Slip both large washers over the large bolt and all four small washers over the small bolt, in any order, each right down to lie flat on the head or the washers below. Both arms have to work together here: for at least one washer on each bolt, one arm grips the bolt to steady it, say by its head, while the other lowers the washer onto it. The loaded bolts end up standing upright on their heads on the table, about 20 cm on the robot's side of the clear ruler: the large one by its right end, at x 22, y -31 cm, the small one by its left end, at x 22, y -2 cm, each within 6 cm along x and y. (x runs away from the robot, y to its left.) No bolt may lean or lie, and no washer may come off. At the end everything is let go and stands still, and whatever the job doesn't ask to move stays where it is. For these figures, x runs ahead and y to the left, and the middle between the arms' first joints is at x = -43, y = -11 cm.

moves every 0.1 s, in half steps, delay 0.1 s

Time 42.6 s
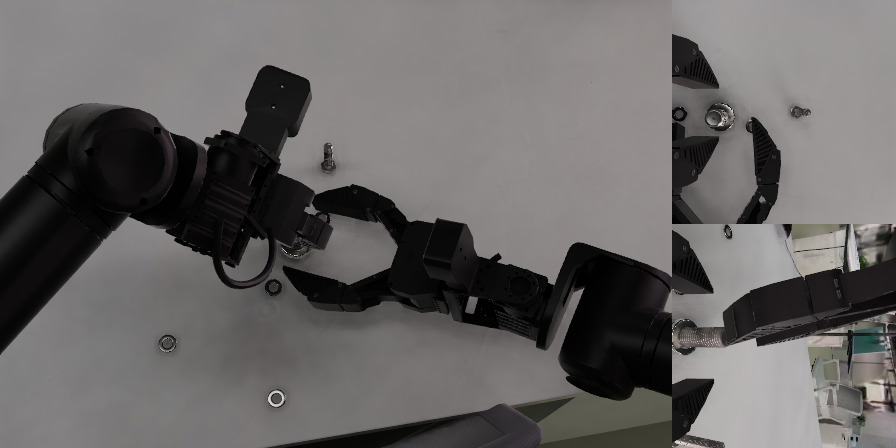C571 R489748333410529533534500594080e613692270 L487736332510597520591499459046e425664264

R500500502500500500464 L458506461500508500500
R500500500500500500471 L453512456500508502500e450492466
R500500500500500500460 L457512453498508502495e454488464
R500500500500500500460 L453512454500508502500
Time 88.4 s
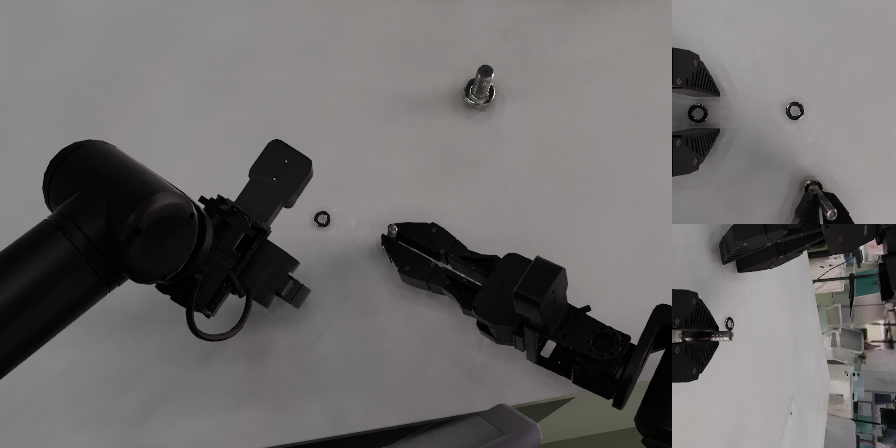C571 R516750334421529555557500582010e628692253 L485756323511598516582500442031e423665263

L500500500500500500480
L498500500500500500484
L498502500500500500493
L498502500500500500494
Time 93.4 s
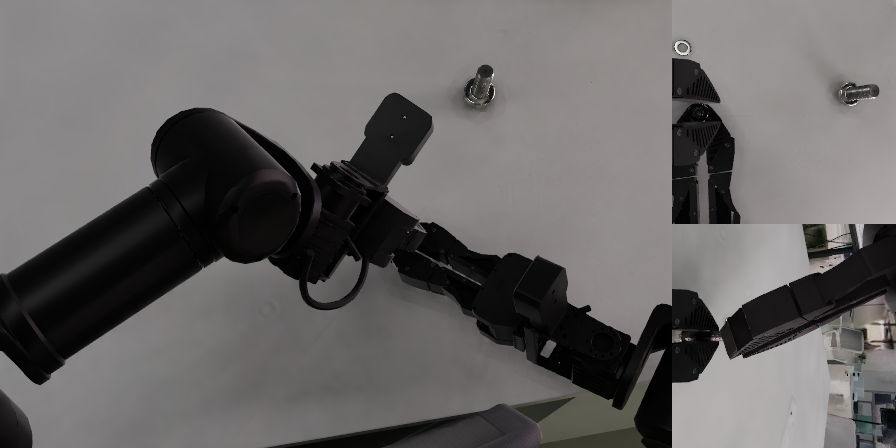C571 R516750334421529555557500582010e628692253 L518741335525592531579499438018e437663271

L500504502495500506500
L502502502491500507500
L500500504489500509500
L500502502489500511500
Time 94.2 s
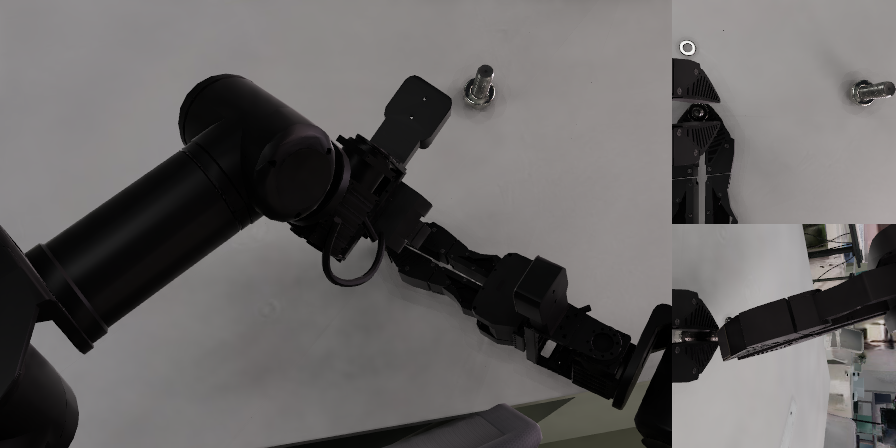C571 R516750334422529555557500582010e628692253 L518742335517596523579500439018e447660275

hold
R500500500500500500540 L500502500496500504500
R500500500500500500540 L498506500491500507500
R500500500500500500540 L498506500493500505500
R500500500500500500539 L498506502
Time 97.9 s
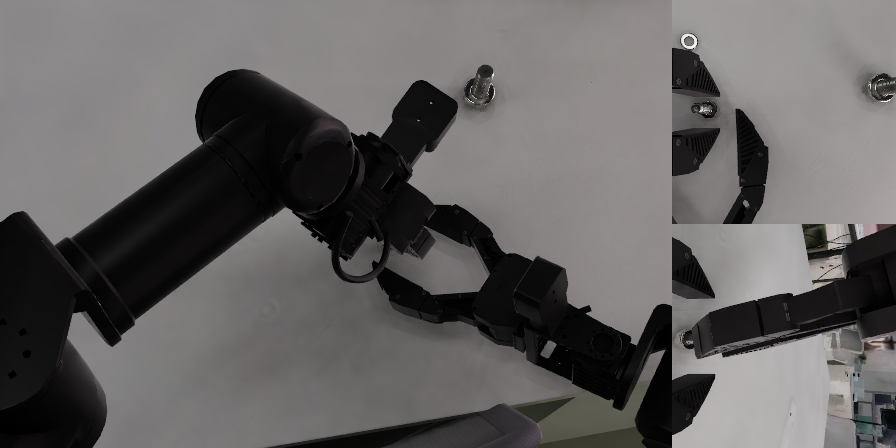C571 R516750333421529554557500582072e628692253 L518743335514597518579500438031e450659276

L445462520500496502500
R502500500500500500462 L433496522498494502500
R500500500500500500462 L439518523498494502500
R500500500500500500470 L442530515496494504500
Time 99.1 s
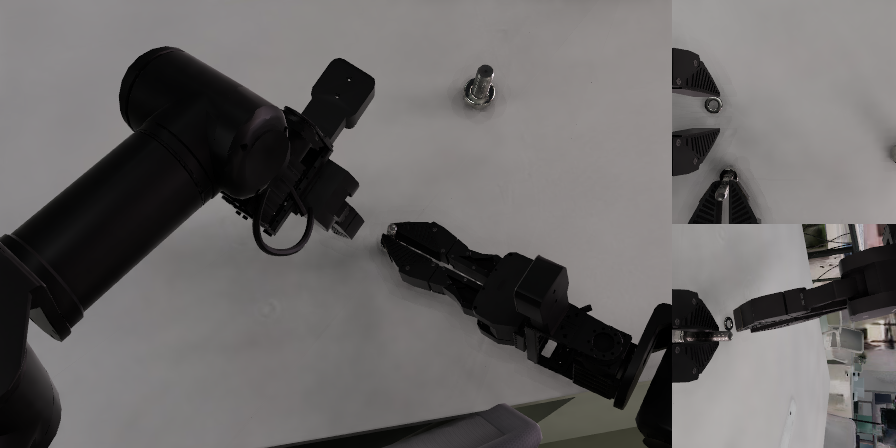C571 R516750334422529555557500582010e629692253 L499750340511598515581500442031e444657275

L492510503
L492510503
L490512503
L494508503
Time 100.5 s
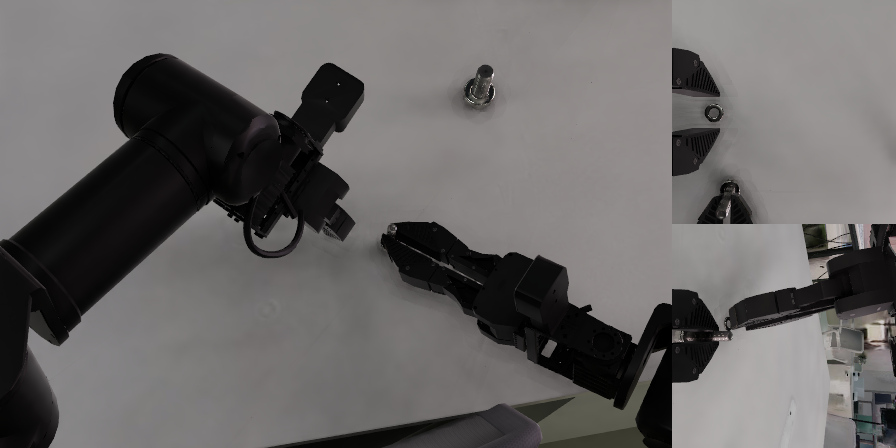C571 R516750334422529555557500582010e629692253 L497753341511598516581500442031e444658274

L507508507
L507508507
L507508507
L507508507
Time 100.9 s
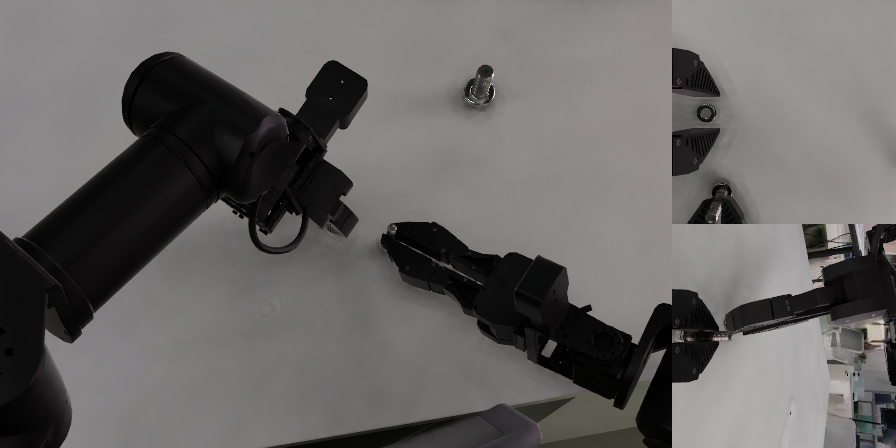C571 R516750334422529555557500582010e629692253 L498754343511598516581500442031e447658275

L506508505
L504510504
L502508502
L502504500
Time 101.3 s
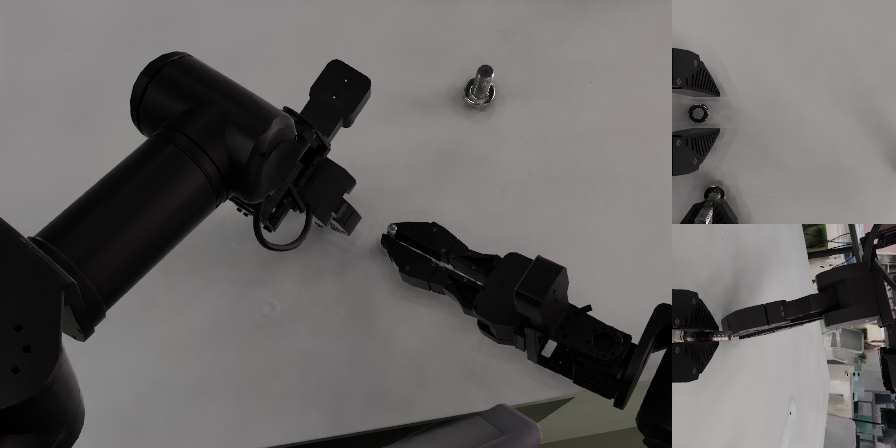C571 R516750334422529555557500582010e629692253 L498756344511598516581500442031e448659275

L502502500
L502502500
L502504500
L502504500
L500500500
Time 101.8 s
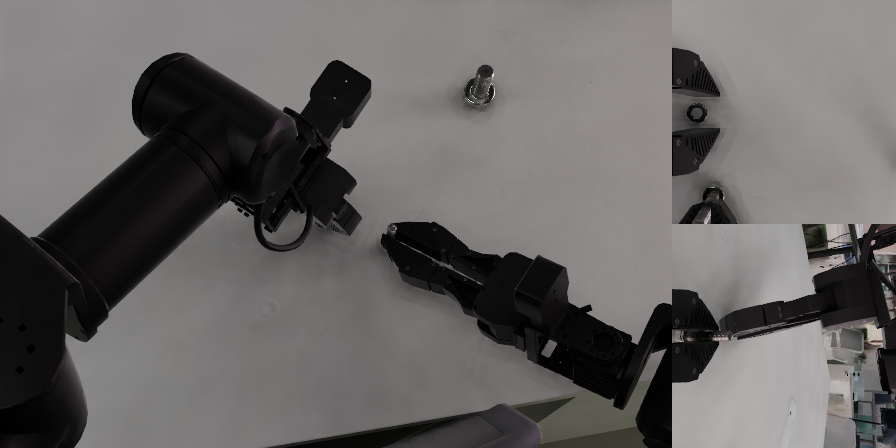C571 R516750334422529555557500582010e629692253 L499756344511598516581500442031e449659275

hold
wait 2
L500500500500500500480
L500500500500500500480
L498500500500500500484
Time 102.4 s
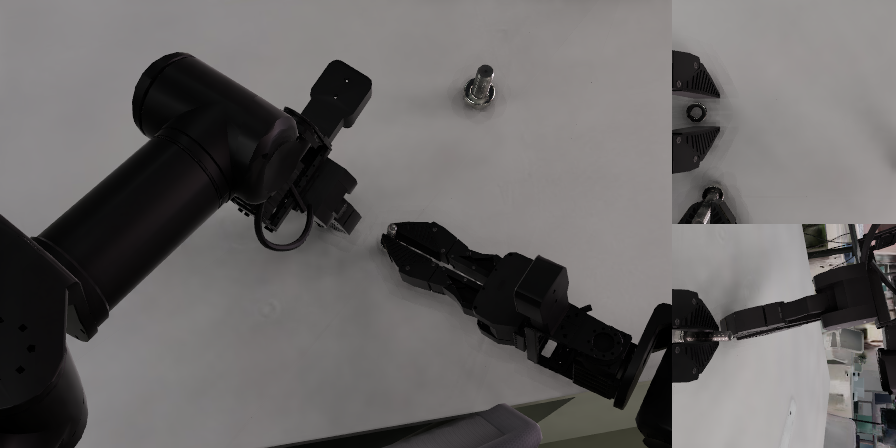C571 R516750334422529555557500582010e629692253 L499756344512598516581500442018e449659275

L498502500500500500493
L498502500500500500494
L498502500500500500494
L498478500
L498454500
L508422499
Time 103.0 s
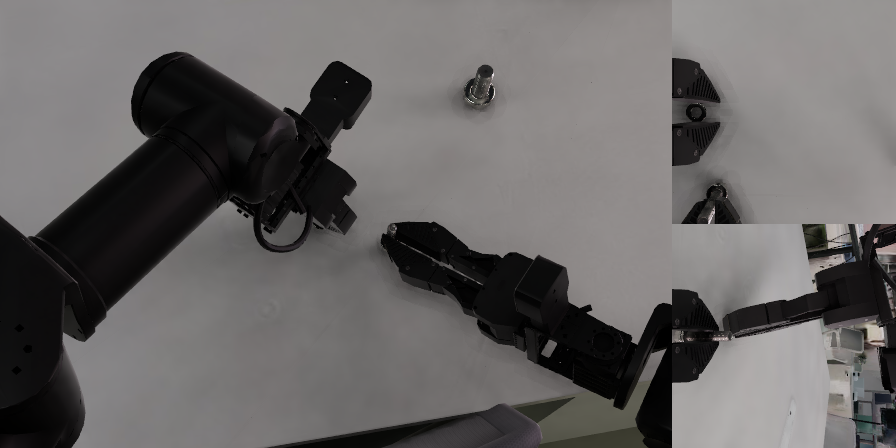C571 R516750334422529555557500582010e629692253 L498751342511598515581500442018e446657275

L519408494
L537428480511502493490
L543452473518504488490
L542474465512506487504
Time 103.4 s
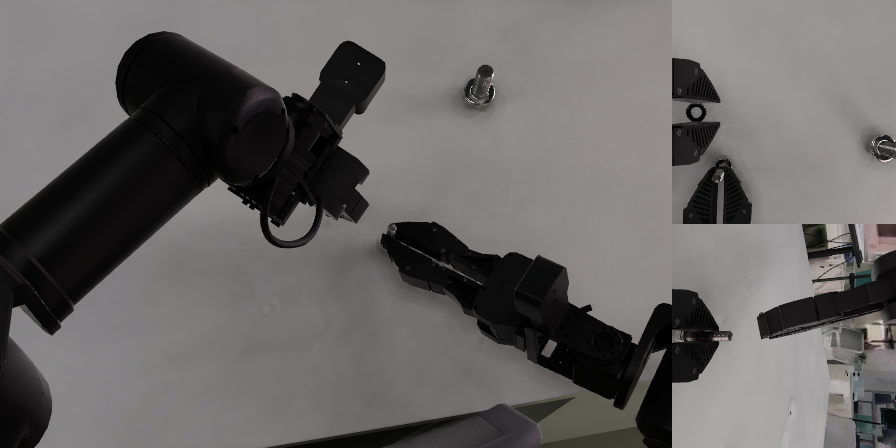C571 R516750334422529555557500582010e629692253 L503740339514597522581501442018e441654274

L540484468509506489500
L533490476509504491500
L525498477507502493500
L522496482505502493500
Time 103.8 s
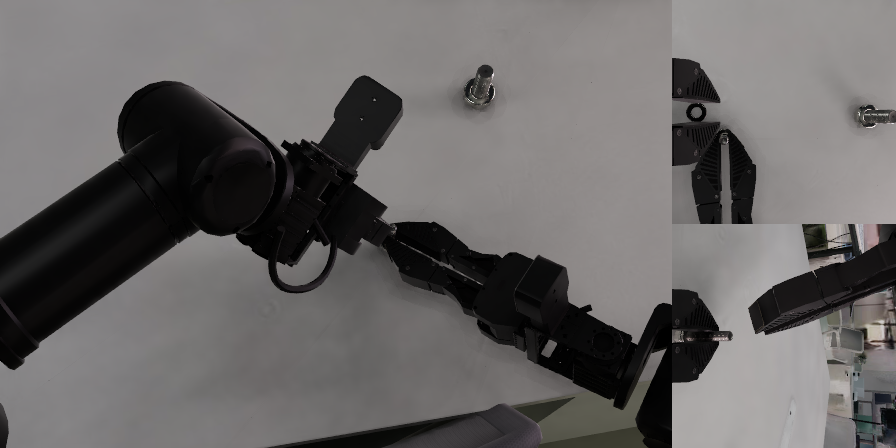C571 R516750334422529555557500582010e629692253 L509739334520594527579501439018e434658271

L520496486505502494500
L515494492504500496490
L513496491502500496504
L511496493
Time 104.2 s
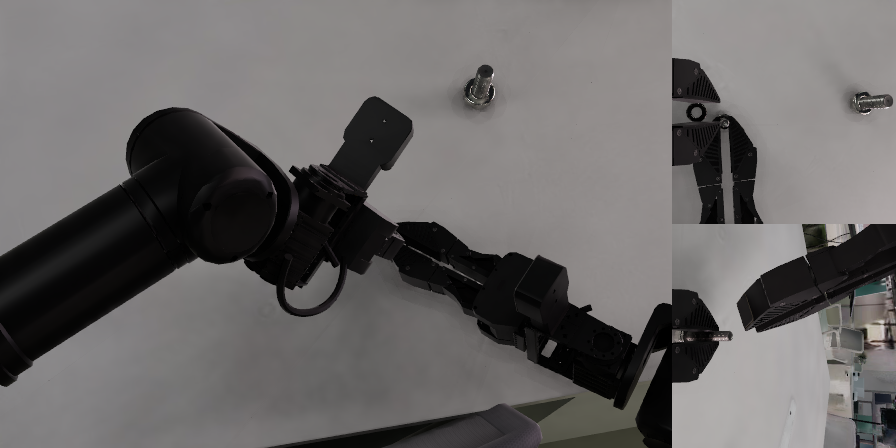C571 R516750334422529555557500582010e629692253 L512739332522593529579500439018e432660269

L511496493502500496500
L513494493504500496490
L506496497
L504494498500500498504
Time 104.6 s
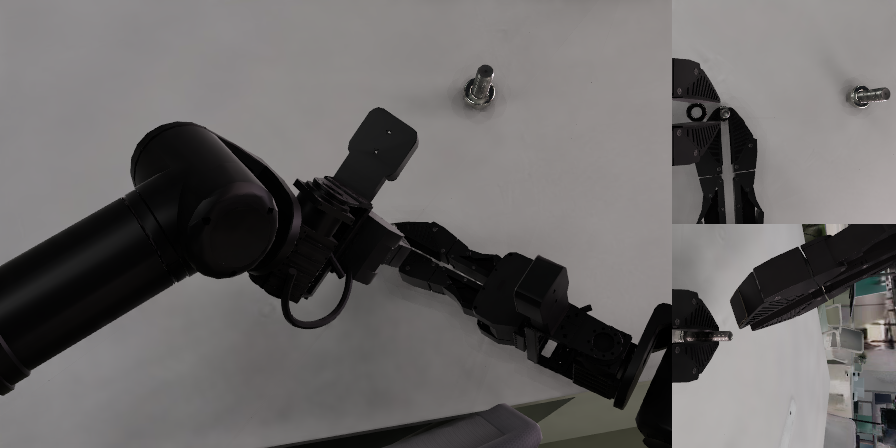C571 R516750334422529555557500582010e629692253 L514739330523592530579500438018e431661268

L502494502
L502494502
L502494502
L502494502
L500496502
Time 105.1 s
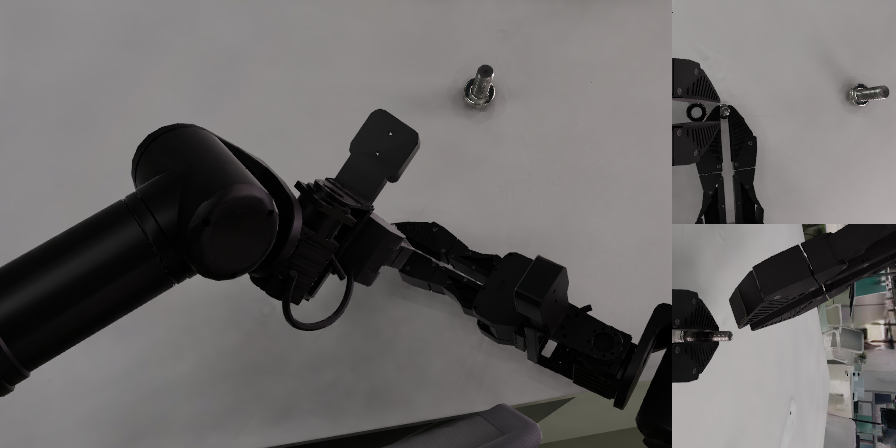C571 R516750334422529555557500582010e629692253 L514738330524592530579500438018e431661268

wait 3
L500500502500500500490
L507504509500500500504
L512510516
L514512516
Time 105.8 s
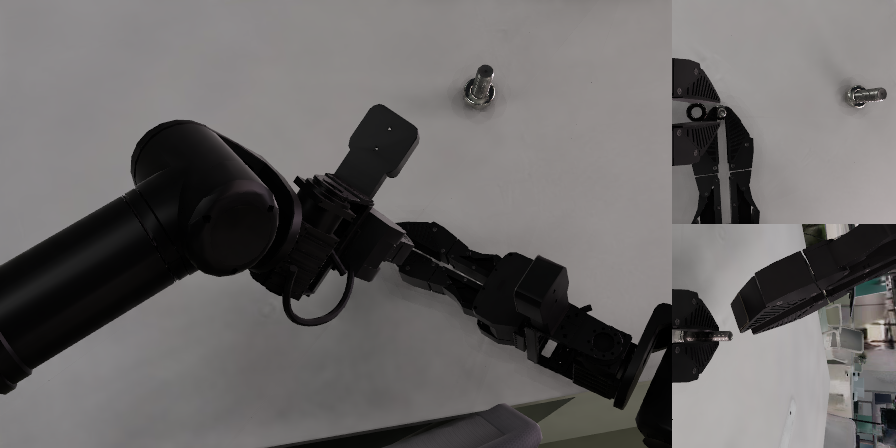C571 R516750334422529555557500582010e629692253 L515738332524592531579500439018e432661269

L511514513500500500490
L509512509
L507510507500500500504
L506510505
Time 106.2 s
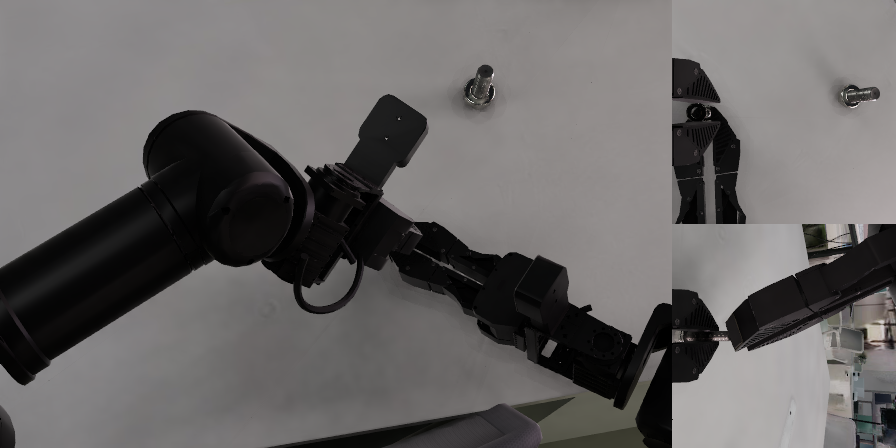C571 R516750334422529555557500582010e629692253 L517740334524592531579500439018e435661270

L506508503
L506508501
L506506501
L504506500
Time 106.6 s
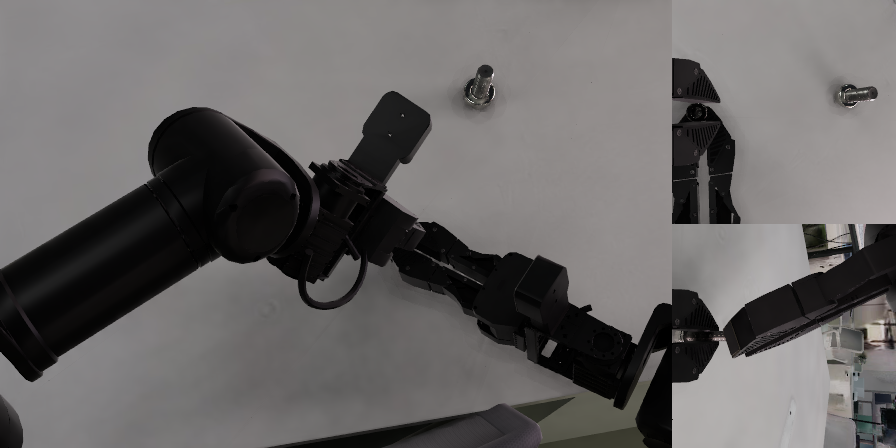C571 R516750334422529555557500582010e629692253 L517740335525592531579499439018e436661271

L504506500
L504506502
L504506502498502502500
L502508500495502506500
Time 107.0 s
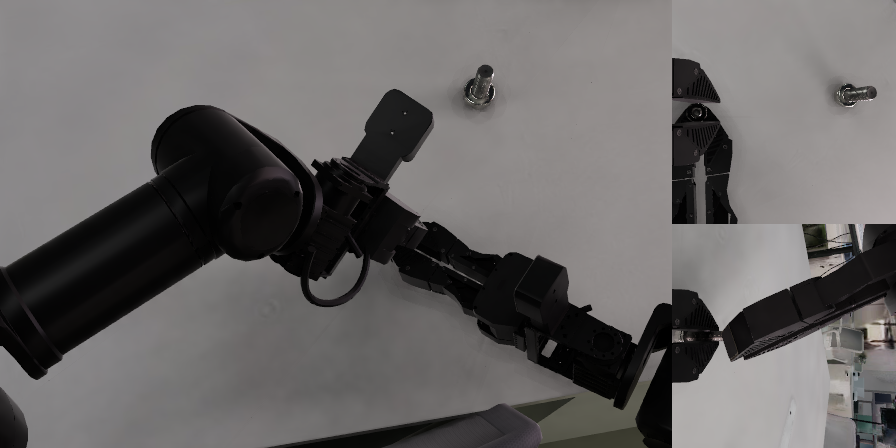C571 R516750334422529555557500582010e629692253 L518741336524592530579499439018e438661272

L502504500493500507500
L502504500489500509500
L500504500487500511500
L500504502493500507500
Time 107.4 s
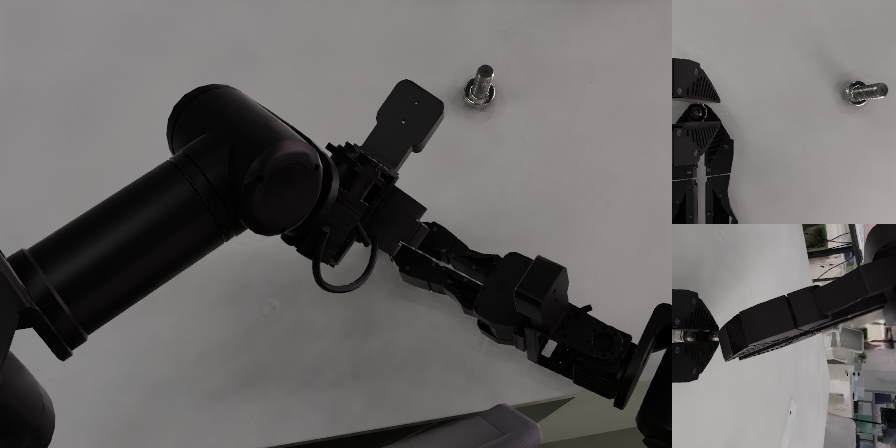C571 R516750334422529555557500582010e629692253 L518742336519595523579499438018e443659274

hold
hold
L502502498500500502490
L502502498500500502504
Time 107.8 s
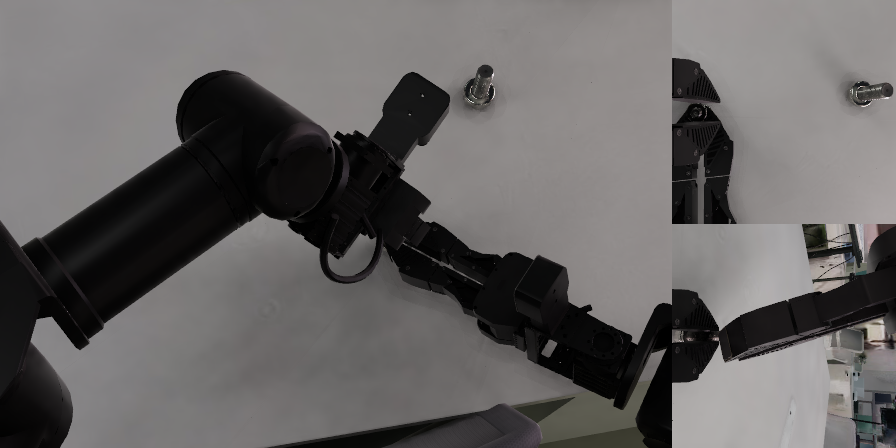C571 R516750334422529555557500582010e629692253 L518742336518596522579500439018e445658275

hold
hold
hold
R500500500500500500540 L500502500496500504490
R500500500500500500540 L500504500491500507490
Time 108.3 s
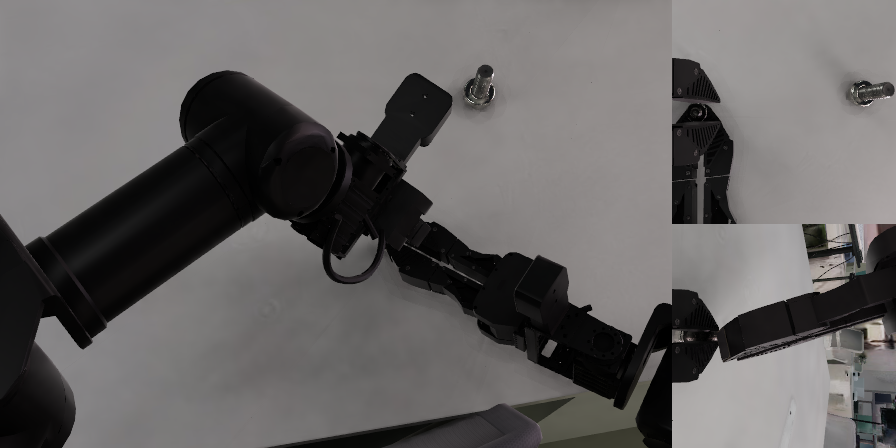C571 R516750334422529555557500582014e629692253 L518742336516596521579500438018e447658275

R500500500500500500540 L500504502493500505504
R500500500500500500539 L496504502
R500500500500500500527 L494506499
R500500500500500500516 L496506500
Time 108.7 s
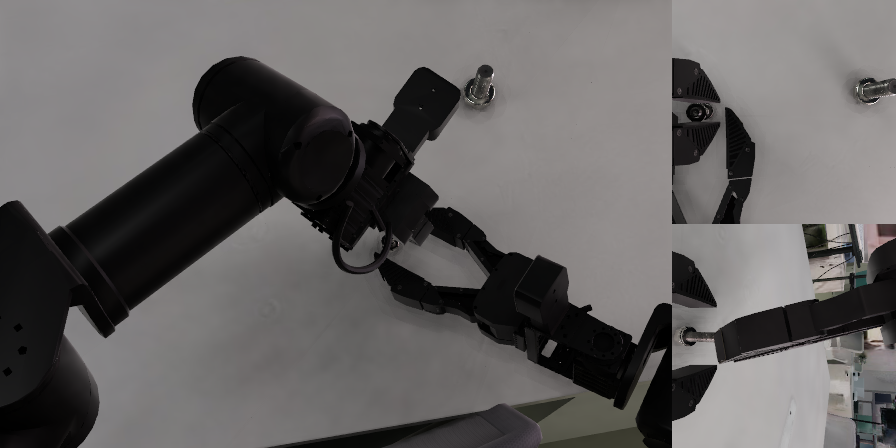C571 R516750334422529555557500582067e629692253 L518743336515597519579500438018e450657276

R500500500500500500506 L498518500
L498528500
L498530496
L498524496
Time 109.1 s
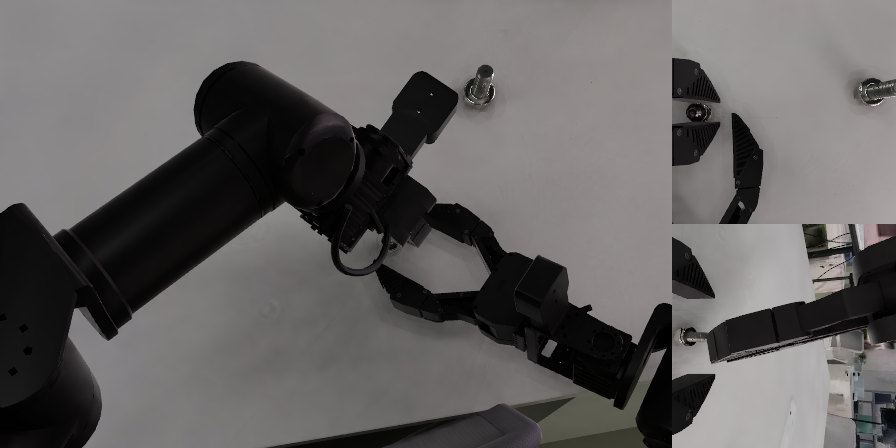C571 R516750334422529555557500582072e629692253 L518746336514597519579500438018e451658276

L500520498
L500520498
L500518498
L498518498
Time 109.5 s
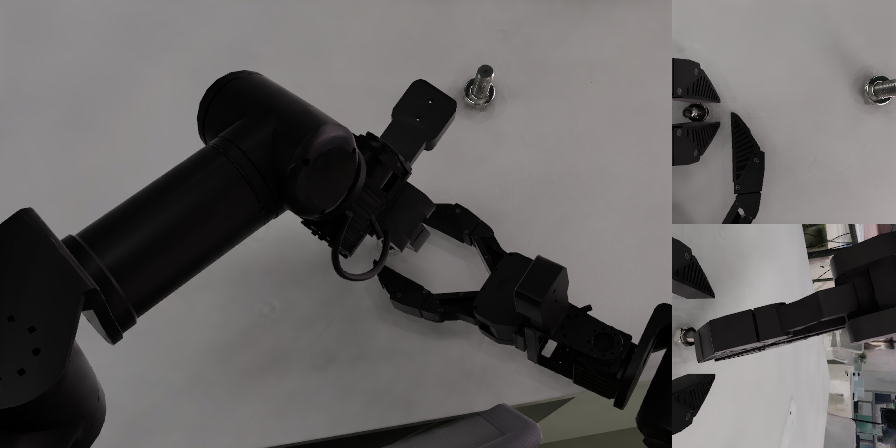C571 R516750334422529555557500582072e629692253 L518749336514597519579500438018e451660276

L498514498
L498512498500500500490
L500512498500500500504
L498510496
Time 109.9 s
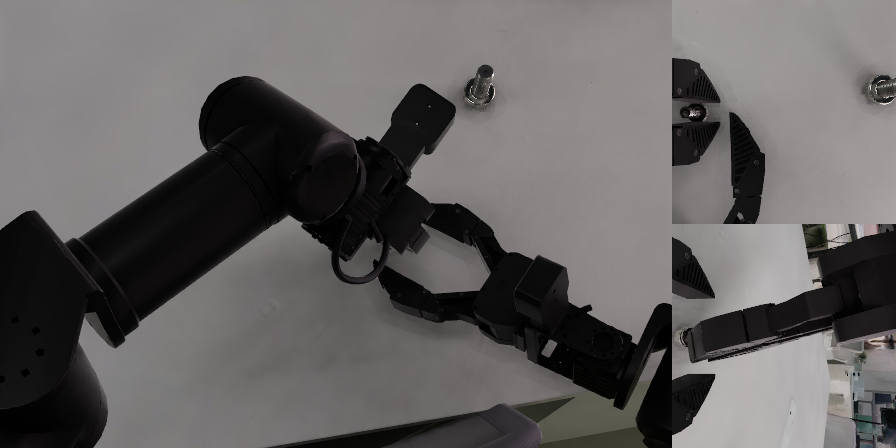C571 R516750334422529555557500582072e629692253 L518751336515597519579500438018e451660276

L498506498
L498504500
L498504500
L498504498
hold
L498502498498500500490
L498502500498500500504
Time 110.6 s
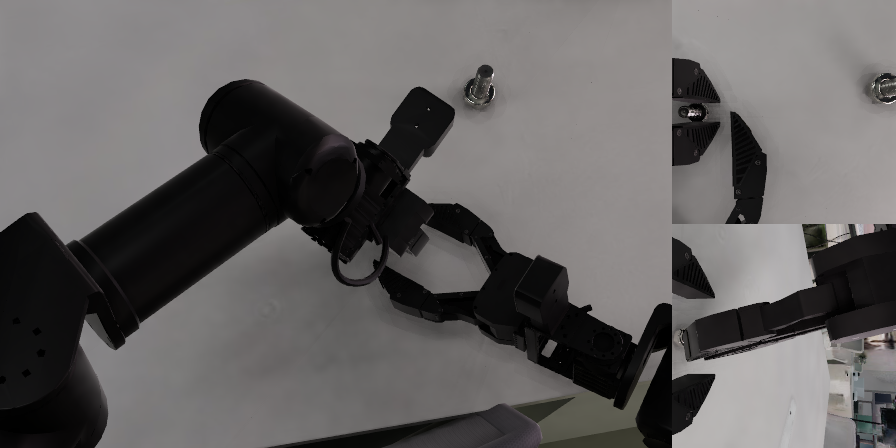C571 R516750334422529555557500582072e629692253 L518752336515597518579500438018e451661276

hold
hold
hold
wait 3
R500498500 L500498500502500500514
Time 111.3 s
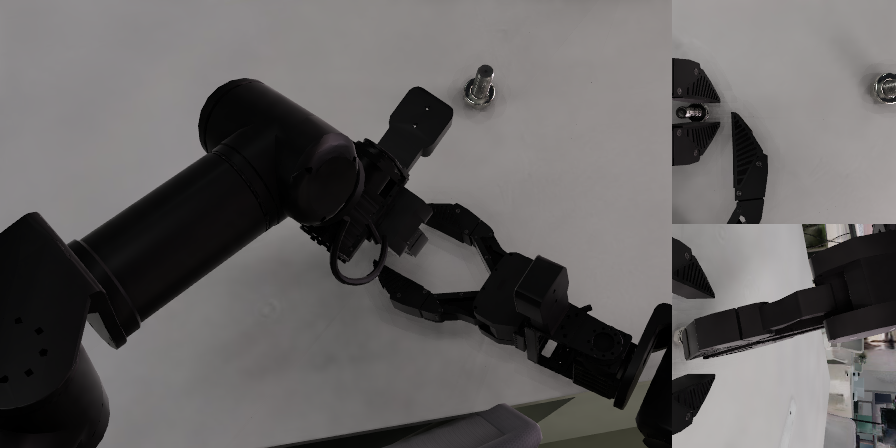C571 R516750334422529555557500582072e629692253 L518752336515597518579500438018e451661276

R498496500 L500498500502500500514
L502490500500500500511
L502482500500500500505
L502454502
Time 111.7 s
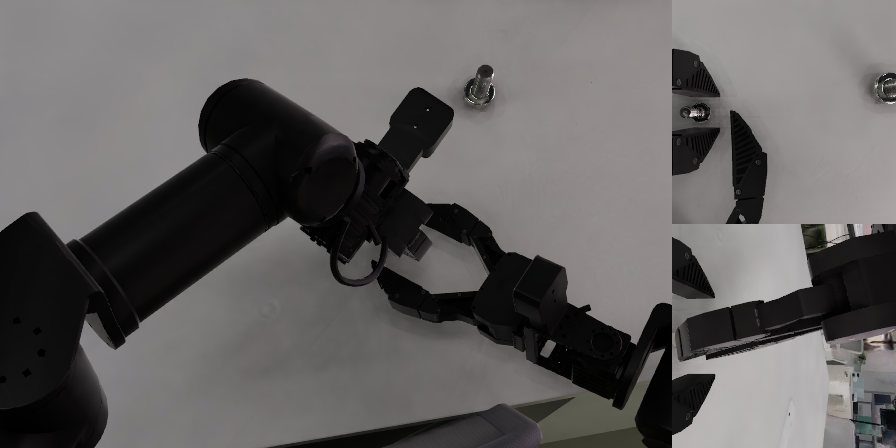C571 R515749333421529554557500582072e629692253 L518751336514597518579500438030e451659276

L500432502
L499420506
L500450504
L477466491
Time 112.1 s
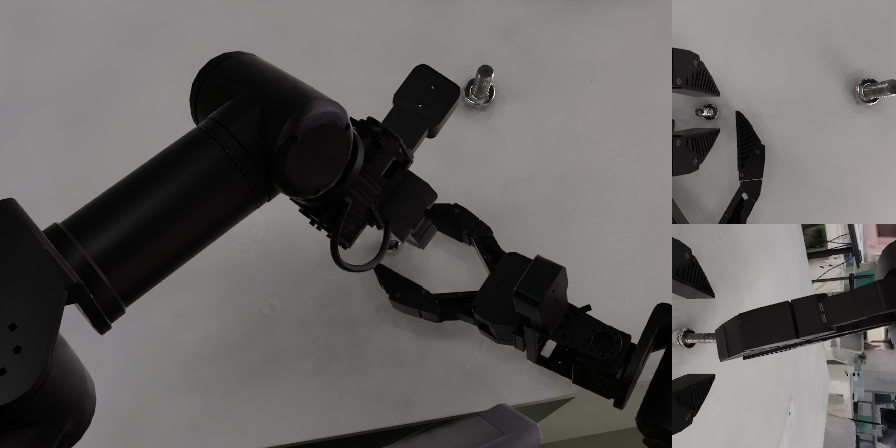C571 R516749334422529555557500582072e629692253 L518738336515597519579500438031e448655276

L452468476
L446462478
R502498500500500500462 L446470478502498498500
R502498500500500500462 L438482477502494498500
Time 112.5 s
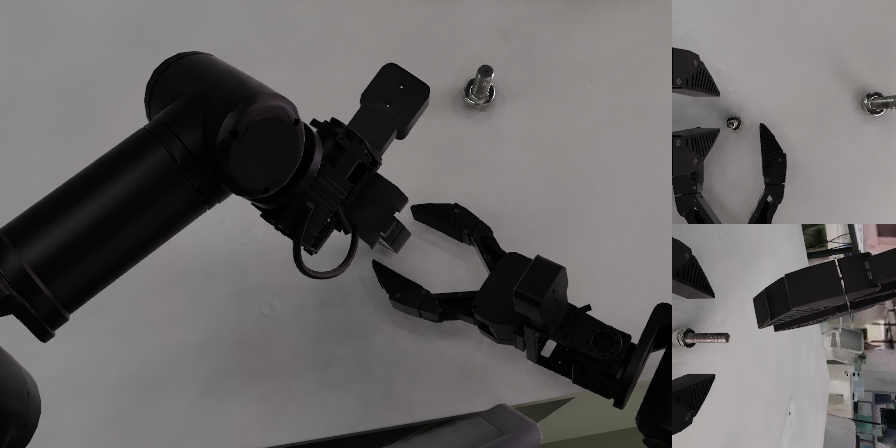C571 R516749334422529555557500582064e629692253 L508733331514597518579500439031e438653273

R500500500500500500470 L432488478502492498500
R500500500500500500488 L463492486
R500500500500500500462 L461496487504494498500
R500500500500500500465 L445496486504490498500
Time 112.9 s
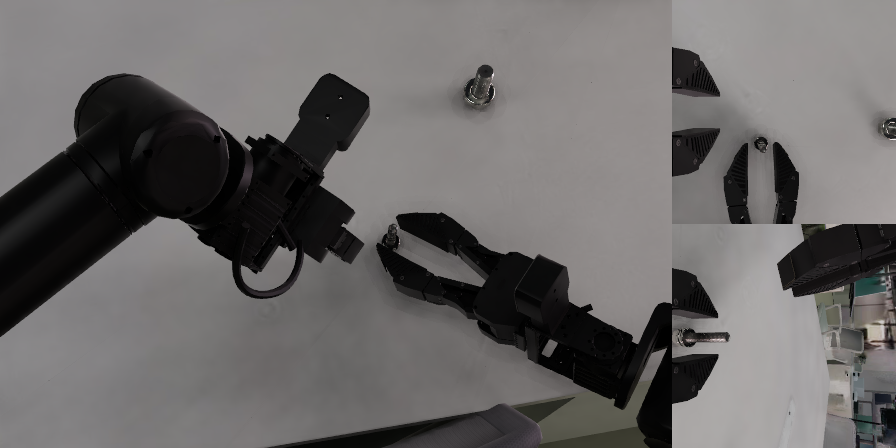C571 R516749334422529555557500582025e629692253 L498731328515597521582500442031e426653267

R500500500500500500475 L425498485504486498500
R500500500500500500492 L461496489502494498500
R500500500500500500491 L461496489502494498500
R500500500500500500491 L445496486504490496500
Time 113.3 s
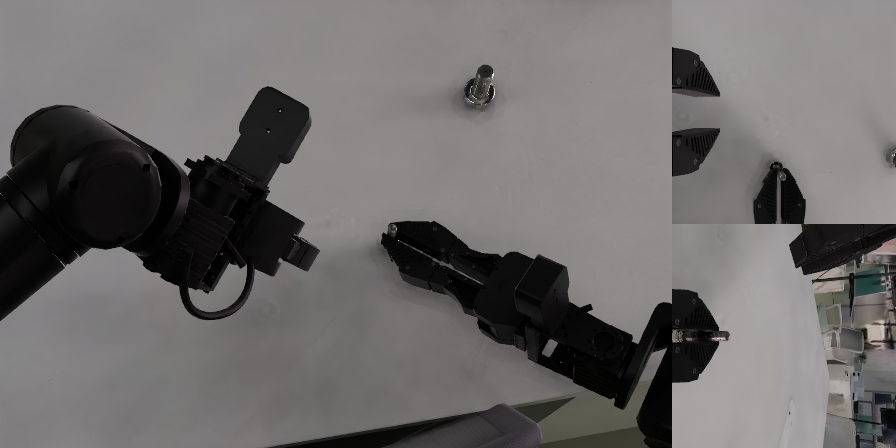C571 R516749334422529555557500582010e629692253 L487730325514596523585500448031e417654260

L425496487504486498500
L459498489502492498500
L461496491504492498500
L443496487504490498500
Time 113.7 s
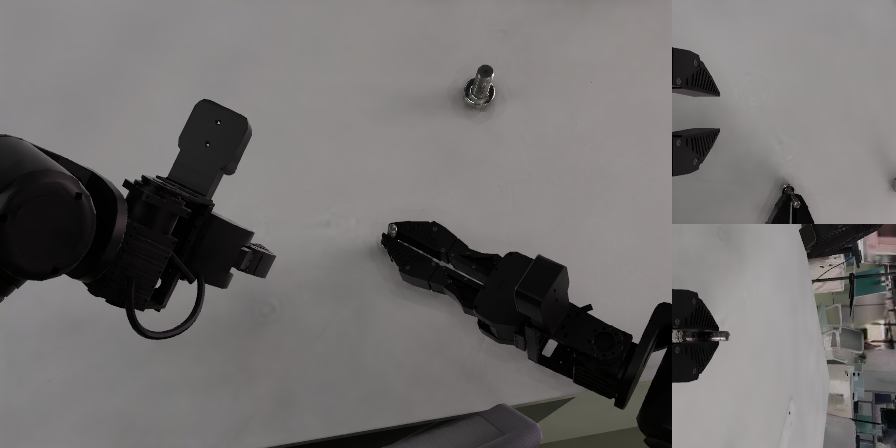C571 R516749334422529555557500582010e629692253 L475730323514595527589500454031e409654252

L431496488504488498500
L459496491502494498500
L469498490502494498500
L469498490502494498500
